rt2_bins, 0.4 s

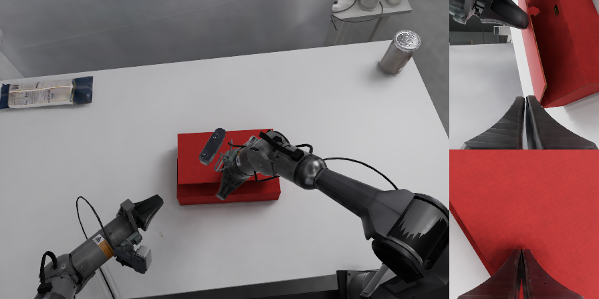R 300 -18 119, 24 32 -92, 80 -60 0, 0. L 229 147 161, 63 -72 -29, -20 21 -96, 0. Camera -2 3 875, 43 -3 -90, -12 -99 -3

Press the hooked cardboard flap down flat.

0 125 128 121 125 130 127 255 128 128 128 128 128 128 254
